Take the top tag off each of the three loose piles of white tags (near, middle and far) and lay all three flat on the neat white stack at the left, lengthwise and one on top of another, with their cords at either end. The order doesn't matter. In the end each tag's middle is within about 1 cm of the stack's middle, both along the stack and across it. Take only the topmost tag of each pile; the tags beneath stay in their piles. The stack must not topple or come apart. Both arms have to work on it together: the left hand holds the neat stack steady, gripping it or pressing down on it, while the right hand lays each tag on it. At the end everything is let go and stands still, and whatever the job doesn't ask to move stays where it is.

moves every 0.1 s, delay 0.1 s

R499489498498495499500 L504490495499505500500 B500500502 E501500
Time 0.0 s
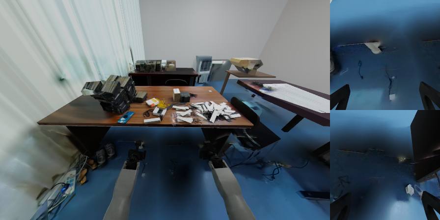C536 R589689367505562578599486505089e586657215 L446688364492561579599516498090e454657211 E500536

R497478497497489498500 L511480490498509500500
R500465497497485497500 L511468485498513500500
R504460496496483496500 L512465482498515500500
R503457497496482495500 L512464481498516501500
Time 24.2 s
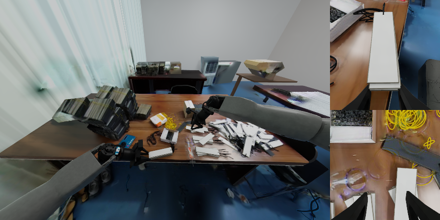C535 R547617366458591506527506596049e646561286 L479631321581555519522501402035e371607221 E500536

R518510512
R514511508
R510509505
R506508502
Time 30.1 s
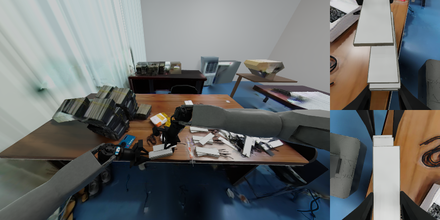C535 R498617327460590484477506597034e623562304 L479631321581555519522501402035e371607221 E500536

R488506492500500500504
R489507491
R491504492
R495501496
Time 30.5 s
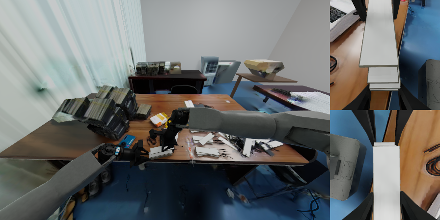C535 R495620325460591485477506597034e621564305 L479631321581555519522501402035e371607221 E500536

R498503498500500500490e499495501
R500505499e500495501
R501503499500500500504
R499502500
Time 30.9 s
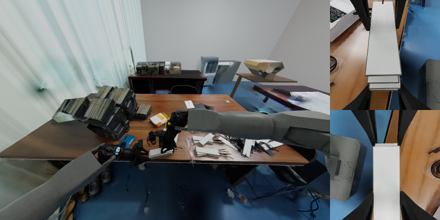C535 R494622324461591485477506597034e620564305 L479631321581555519522501402035e371607221 E500536

R499504500
R500504500
R500502499
hold
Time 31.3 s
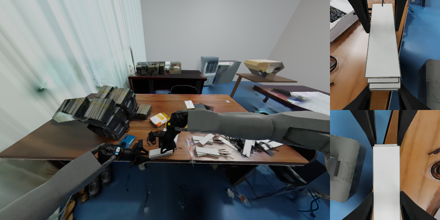C535 R494623324460591485477506597034e620565305 L479631321581555519522501402035e371607221 E500536

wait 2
R499502498
R498504497499500500490
R498506497
R498507497500500500504
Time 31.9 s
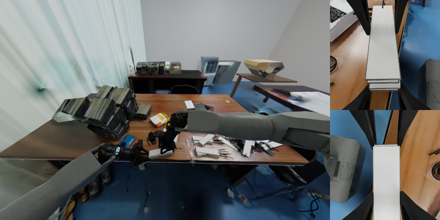C535 R493624324460590485477506597034e620565305 L479631321581555519522501402035e371607221 E500536

R499504498
hold
hold
hold
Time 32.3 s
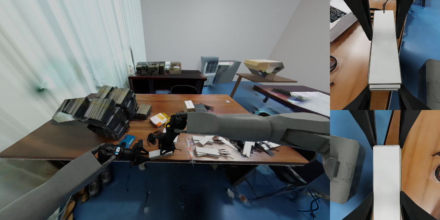C535 R493625324460590485477506597034e620566305 L479631321581555519522501402035e371607221 E500536

R500500500500500500517
R500500500499500499517
R500500500499500499511
hold
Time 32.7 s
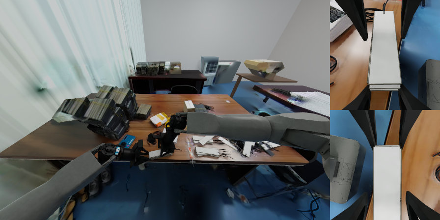C535 R493625323460590485477506597049e619566305 L479631321581555519522501402035e371607221 E500536

hold
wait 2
R501491501
R501483501
R513480505501499500500
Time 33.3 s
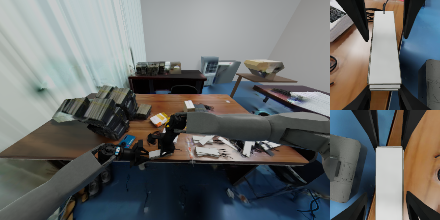C535 R493624323461591484476507597049e620565305 L479631321581555519522501402035e371607221 E500536

R525479511501497501500
R531482514
R535490517501498500500
R536496515501496500500
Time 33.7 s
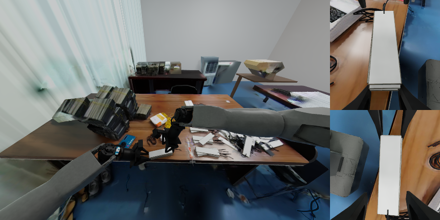C535 R501617325461590482472507596049e625559303 L479631321581555519522501402035e371607221 E500536

R538499515501496500500e523503483
R524498512e516511488
R524502511500499500500
R530505508499497500500
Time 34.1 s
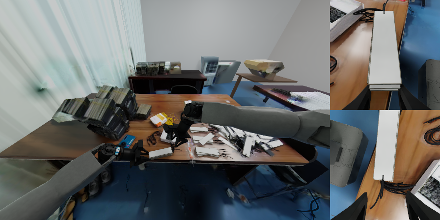C535 R513616331462590482467505594049e633559298 L479631321582555519522501402035e371607221 E500536

R536501512500496500500e519509483
R526498512e514513487
R525502511500499501500
R530507507499496500500
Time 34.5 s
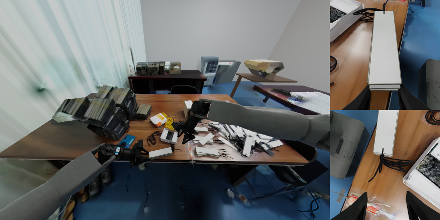C535 R523615335462591480463505593049e638561293 L479631321582555519522501402035e371607221 E500536

R536503510500496500500
R526500511e511510488
R526498512500499500500e510512489
R530503509499497500500
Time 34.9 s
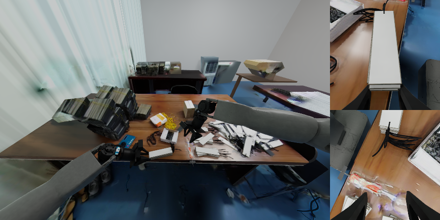C535 R534615339463590478458505591049e643562289 L479631321582555519522501402035e371607221 E500536

R537508509499496499500
R526503509
R526500511500499500500
R531500511500496500500
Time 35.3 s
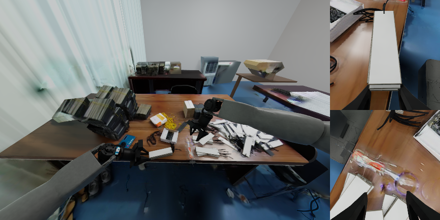C535 R544617342465590475454506589049e646563285 L479631321582555519522501402035e371607221 E500536

R536499513501496500500
R527499511e508502491
R527500509500498500500e506503492
R530502509500494500500
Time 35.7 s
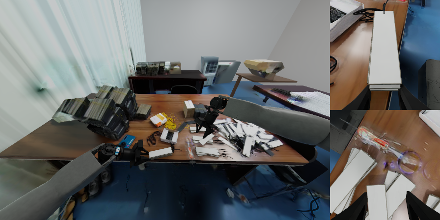C535 R555616346466590474449506586049e649563282 L479631321582555519522501402035e371607221 E500536

R533504510500494500500
R525503509
R520508506
R516512504
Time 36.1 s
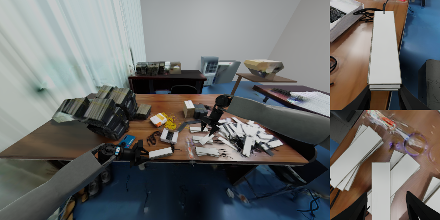C535 R565616350467590472444505583049e650563281 L479631321582555519522501402035e371607221 E500536

R515514503
R513511503
R508509502
R504509500
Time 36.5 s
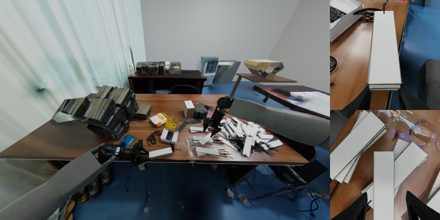C535 R569620351468590472443505582049e651564279 L479631321582555519522501402035e371607221 E500536

R502510499
R502511500
R502508500
R501508500
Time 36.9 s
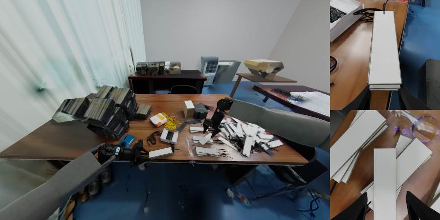C535 R569623350468590471443506582049e651565279 L479631321582555519522501402035e371607221 E500536

R501508500
R501508500
R501505500
R501503500
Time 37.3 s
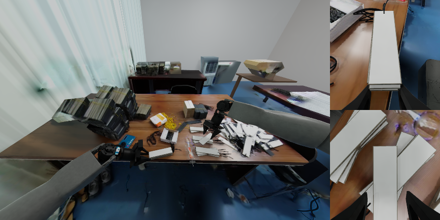C535 R570625350468590471444506582049e651566279 L479631321582555519522501402035e371607221 E500536

R501502500
hold
hold
hold
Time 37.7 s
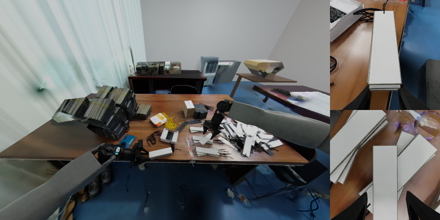C535 R570626350468590472444506582049e651566279 L479631321582555519522501402035e371607221 E500536

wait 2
R500502500
R501504499
R501506499
R501507498
R501505499
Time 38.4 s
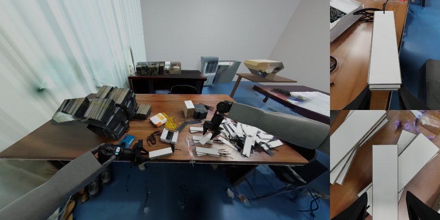C535 R570627350468590472444505582049e651566279 L479631321582555519522501402035e371607221 E500536

R501502499
hold
hold
hold
R500500500500499500478
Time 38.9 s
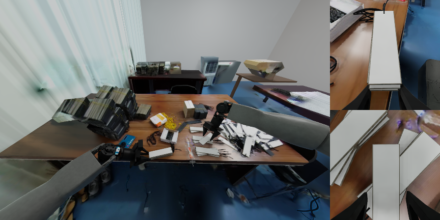C535 R570628350468590472443506582049e651567279 L479631321582555519522501402035e371607221 E500536

R500500500500499500478
R500500500500500499489
R500499500500500499493
R500499500500500500493
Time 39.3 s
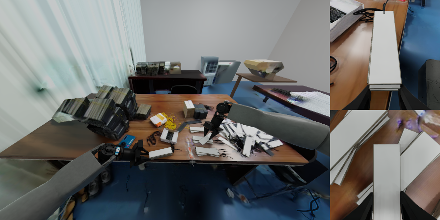C535 R570628350468590472443505582034e651567279 L479631321582555519522501402035e371607221 E500536

R500500500500500500494
R500500500500500500504
R500500500500500500490
hold
R500500500500500500504
R500492500
R500484500
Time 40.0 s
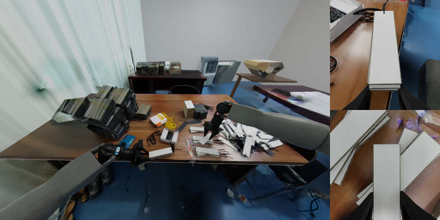C535 R570628350468590472443505582034e651566279 L479631321582555519522501402035e371607221 E500536

R489468497500500500490
R478457494
R467466491501503501504
R464484490501506501500
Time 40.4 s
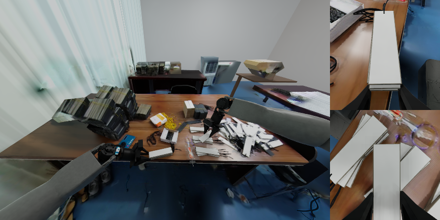C535 R566618348468591472445506583034e651564280 L479631321582555519522501402035e371607221 E500536

R461497487500506501500
R475500489499503501500
R475500490499502501500
R470500490499504500500
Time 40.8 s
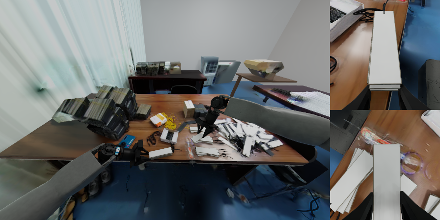C535 R554615344466591475450505586034e649563282 L479631321582555519522501402035e371607221 E500536

R464500487499505500500
R471499489
R473499489499501501490
R469499490500504501504
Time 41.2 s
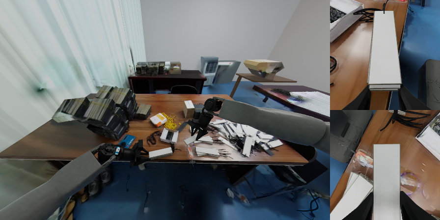C535 R543616340466591476455506589034e646564285 L479631321582555519522501402035e371607221 E500536

R463499487500505501500
R473499488
R473499489499501501500
R469498489499504501490
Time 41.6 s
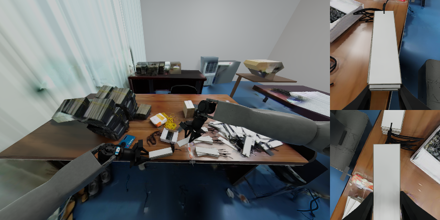C535 R532616337464591478459506591034e642565289 L479631321582555519522501402035e371607221 E500536

R463499487499505501490
R473499488499501501504
R473500488499501500500
R469499489499504500500
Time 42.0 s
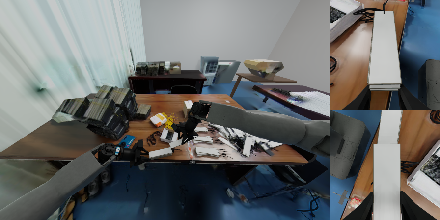C535 R522616333463591480464506593034e637567293 L479631321582555519522501402035e371607221 E500536

R463499487500505501500
R473499488
R474501486498502501490
R470500489499506500504
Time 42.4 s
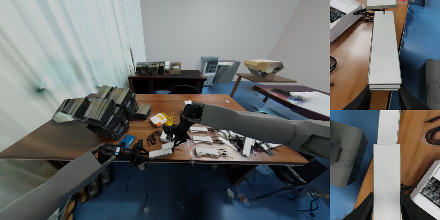C535 R511616329462591483470505595034e631570297 L479631321582555519522501402035e371607221 E500536

R467501488499506500500
R472500486
R479504489e487498509
R483506494500501501490e490494508
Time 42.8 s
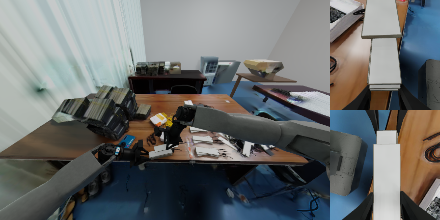C535 R500616326461591484476506597034e624573301 L479631321582555519522501402035e371607221 E500536

R485504496
R486501496500500500504
R488501495
R492501498e495489505
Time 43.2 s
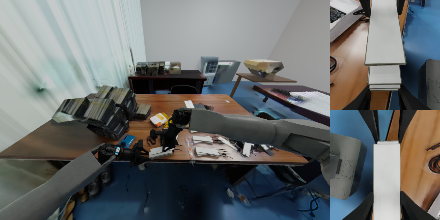C535 R496619324461591485476506597034e622572303 L479631321582555519522501402035e371607221 E500536

R497503499e499486504
R499502502501499501490
R498498503
R499503501500500500504
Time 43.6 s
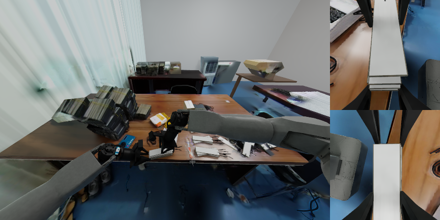C535 R495621323461591484476506597034e621570304 L479631321582555519522501402035e371607221 E500536

R499505500e499492502
R499504501e500491502
R498498500
R497494502500500501490
